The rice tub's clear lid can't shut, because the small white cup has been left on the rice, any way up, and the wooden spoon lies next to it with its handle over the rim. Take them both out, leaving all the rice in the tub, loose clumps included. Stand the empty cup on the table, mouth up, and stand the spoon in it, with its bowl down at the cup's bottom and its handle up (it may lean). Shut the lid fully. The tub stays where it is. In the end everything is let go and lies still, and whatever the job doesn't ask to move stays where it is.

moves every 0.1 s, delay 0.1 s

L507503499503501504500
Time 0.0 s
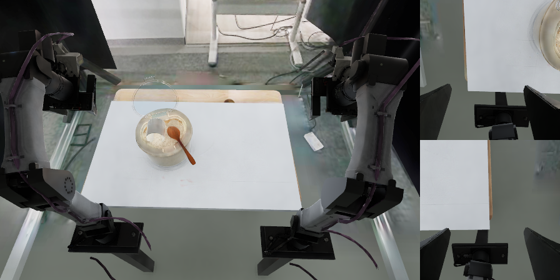C556 R578643368500588547600502495087 L400644375501588547600500497087

L514505499506502508500
L524505497512503512500
L526501494517502515500
L527501492520500514500
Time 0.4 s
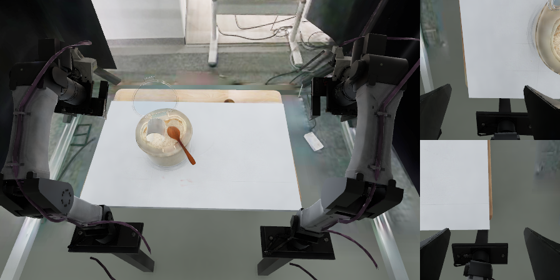C556 R578643368500588547600502495087 L409649376498584555599510489087

L524503493521498513500
L522506494521496510500
L521506495522495508500
L521505495523494505500
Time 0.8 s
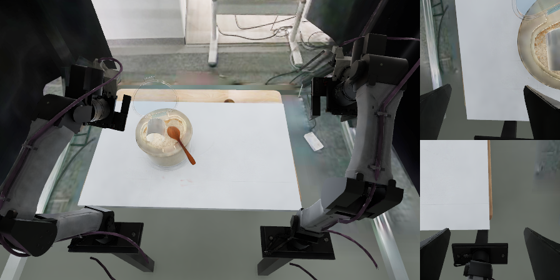C556 R578643368500588547600502495087 L421653374494568573596523486087

L520504495524493503500
L520503496525492499500
L519503496525492497500
L518503496524492494500
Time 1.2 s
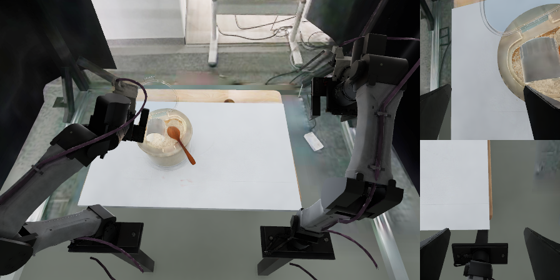C556 R578643368500588547600502495087 L433657373496547588596525491087

L517503495522492492500
L507500496515492494500
L505500496512493493500
L507498498513494491500
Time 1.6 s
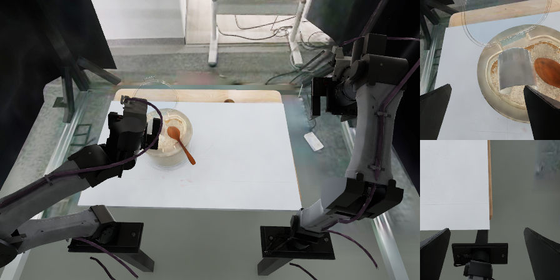C556 R578643368500588547600502495087 L440659372497530595598519498087

L510500497512496491500
L505500497509496494500
L503499498507496494500
L504498498506497494500
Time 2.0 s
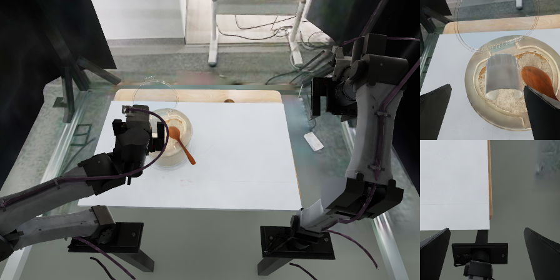C556 R578643368500588547600502495087 L444660371498521598599510500087

L505499498505498494500
L505500498505498494500
L506501499505498494500
L506501498505498495500
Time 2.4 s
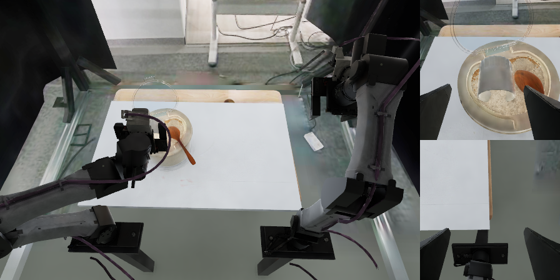C556 R578643368500588547600502495087 L447661371498516599600504501087

L504501498503498496500
L501500499502498498500
L500498500502499498500
L500498499
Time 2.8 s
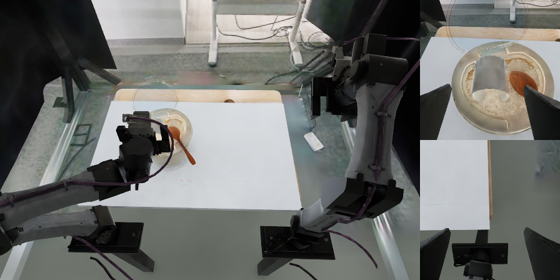C556 R578643368500588547600502495087 L448661371498514599600502502087

L500498499
L500497499
L500497499
L499497499
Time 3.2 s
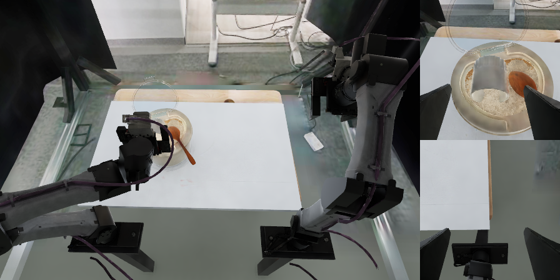C556 R578643368500588547600502495087 L448661371498513599600501502087

L499498499
L499498500
hold
hold
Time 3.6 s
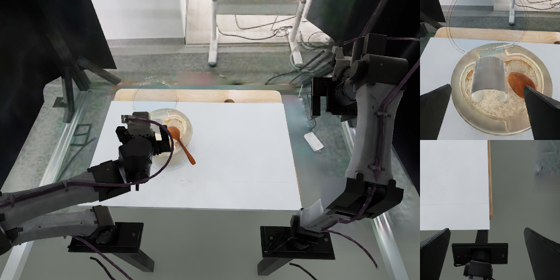C556 R578643368500588547600502495087 L448661371498513599600500502087

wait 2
L501510507499500500493
L502521515498500500493
L502532521497501501500
L503538525496503503500
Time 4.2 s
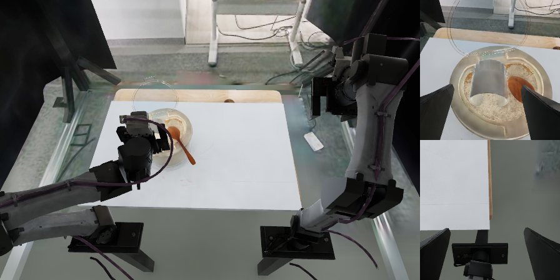C556 R578643368500588547600502495087 L447664374495511599600496505081

L503538524496504504500
L504533522497505503500
L504523514497505503495
L504514507496504504495
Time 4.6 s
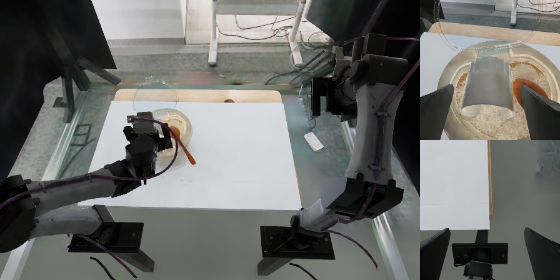C556 R578643368500588547600502495087 L447675381496513599600498505079

L504506503498504503500
L503503502499502502500
L502503502
L502504502
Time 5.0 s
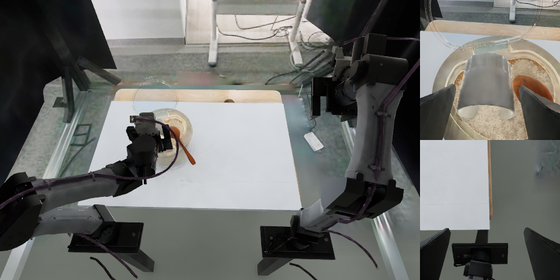C556 R578643368500588547600502495087 L448675381497514599600499503077

L502502502499502501495
L501500502499501500495
hold
hold
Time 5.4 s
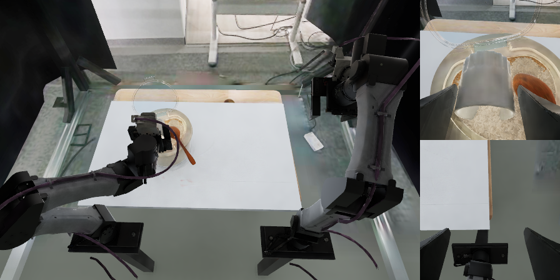C556 R578643368500588547600502495087 L448676382498515599600500502072

hold
L501498501
L501497501501500499479
L501497501501500499479
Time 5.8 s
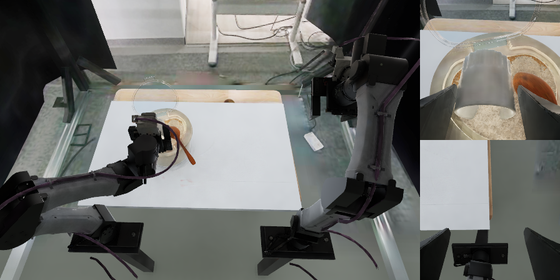C556 R578643368500588547600502495087 L448677382498516599600501502063

L501497501501500499488
L501497501501500499489
L501497501501500499489
L501486501
L501474501
L501460500
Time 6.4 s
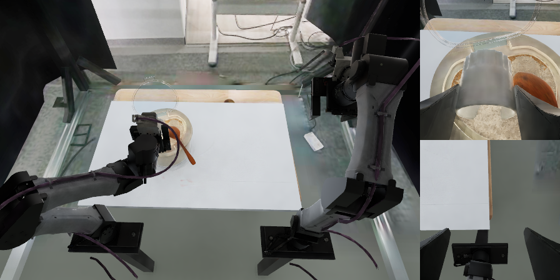C556 R578643368500588547600502495087 L448676382498518598600503501063

L501448501503500496490
L500457501504499496490
L500473501504499496490
L499489499502499498490
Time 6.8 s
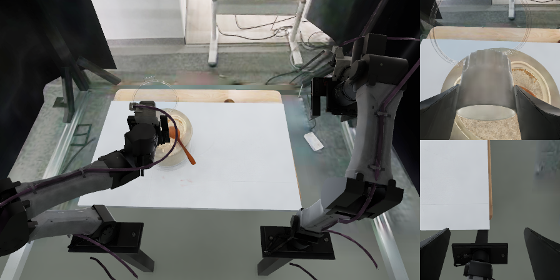C556 R578643368500588547600502495087 L449665382499516599600501500063

L498494499
L498493499
L498493499
L498492499
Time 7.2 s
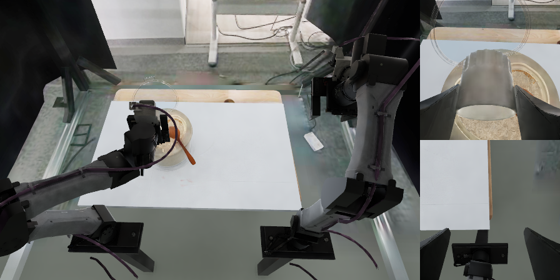C556 R578643368500588547600502495087 L449665382499517599600502500063

L499492499
L499494500
L499498500
hold
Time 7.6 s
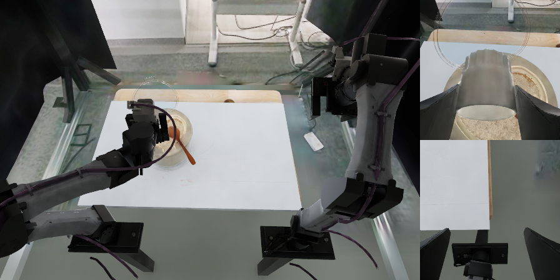C556 R578643368500588547600502495087 L449663382499516599600501501063

hold
hold
hold
R493502498501498498461 L496501490495499497490
R485505496503496497461 L493501481490498495490
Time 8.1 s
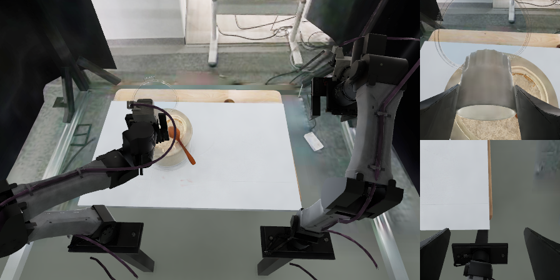C556 R578644368500588547600502496071 L448664381498519598600503502063

R474506493506493494477 L490497472486497489490
R467503488510493493500 L492491468486495483490
R464502486512493493500 L493491466485494480490
R464504485512494493500 L497494465484494479490
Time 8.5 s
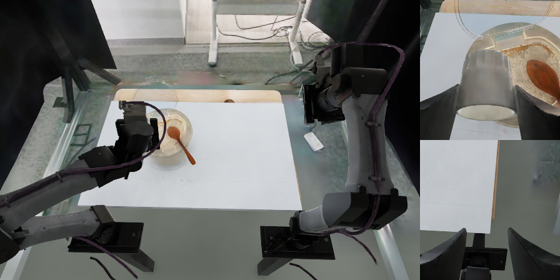C556 R567648367499585553600495509048 L440665369493540592600503506063

R465507487512495494500 L498497465482494479490
R466508487512496494500 L499499465481494479490
R467508488513497495500 L501503467481493479490
R467507488514497497500 L502507469480492480490
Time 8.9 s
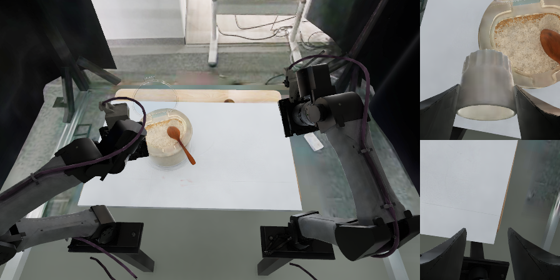C556 R552652363497578562597487521048 L435664357494560580599492514063

R482502493511501498500 L505507480486494484490
R482502493511501499500 L505512485485493486490
R476503494513500500500 L502518485482493487490
R481502493510500501500 L502516488485494491490
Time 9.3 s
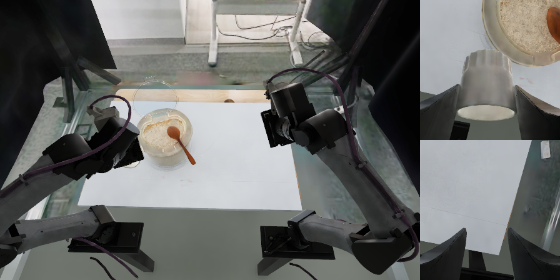C556 R541655360494571570594481527048 L433666350496573569595482524063

R481502493510500502500 L505521490484494490490
R475502494513499503500 L505527492482492489490
R481501494510499503500 L504524494485493493490
R481503494510500503500 L505531492482493493490
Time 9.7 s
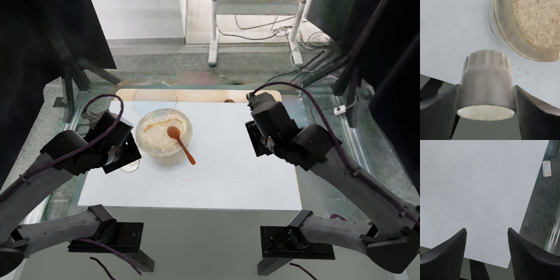C556 R532659357489565575592479532048 L433669349499581559590476535063

R475502494513499505500 L503537490479491492490
R480501494510499505500 L501534491482493495490
R481502494510500505500 L503535490481492494490
R475502494512499507500 L504537490480490492490
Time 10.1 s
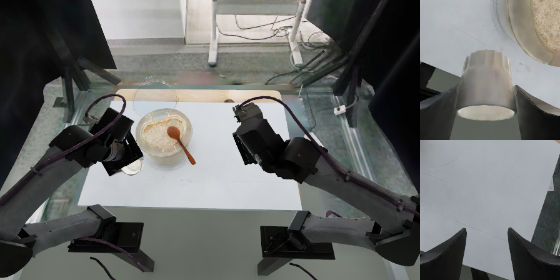C556 R524661356484557581592478534048 L434676348499588547586477546063

R481501494509499506500 L502532491483492494490
R481503493508499506500 L504532490482491493490
R474502493510498508500 L504533491481489491490
R480502493508498506500 L503530491484490493490
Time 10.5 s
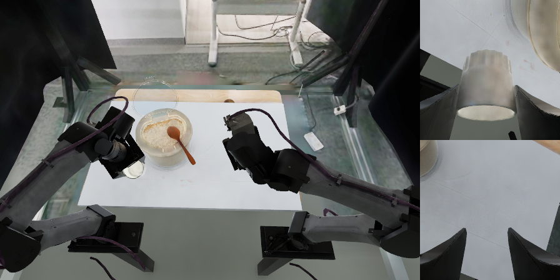C556 R513663353474547584591482538048 L433683348500594533578479559063

R480506493507498506500 L504531489483489492490
R473507493508497508500 L505532489481487491490
R479507493506497505500 L503529490483490493490
R479510493505497504500 L504531489482489493490
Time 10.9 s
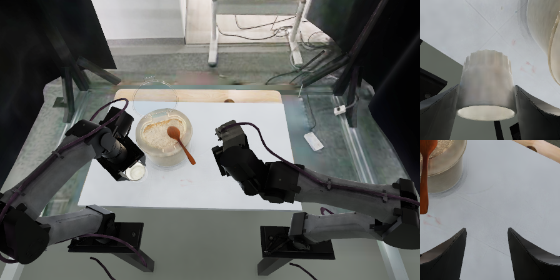C556 R504665351466538586590486542048 L433689347501598520569485571063

R472508493506496507500 L504531489482487492490
R466511490506494508500 L503535487479484491490
R471514489505494506500 L504533486479484491490
R479511491504495504500 L505527487482487492490
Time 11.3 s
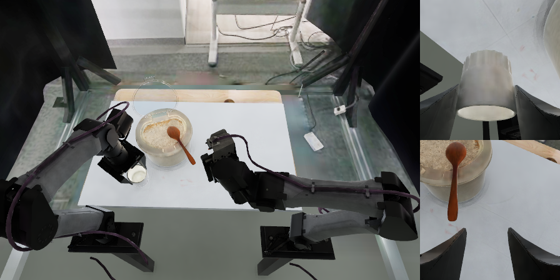C556 R493668349456528585588494547048 L432697347505600506557492582063

R485507493503497502500 L506526488486491493490
R488505495503498502500 L505527488489494495490
R490504496502498502500 L504526486490495496490
R493504496 L503524486491496497490
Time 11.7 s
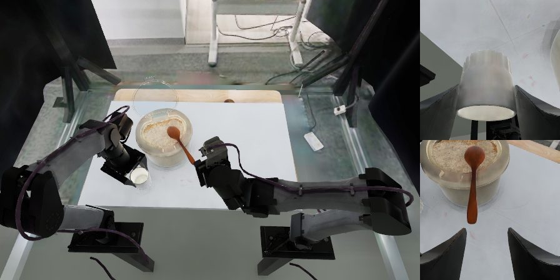C556 R488670348452524585587497550048 L433702347508600501551495586063

R494503496502498501500 L502521487491497497490
R493501496 L502520487491497497490
R494502496 L502520486491497497490
R494503496501498500500 L502520485492497497490
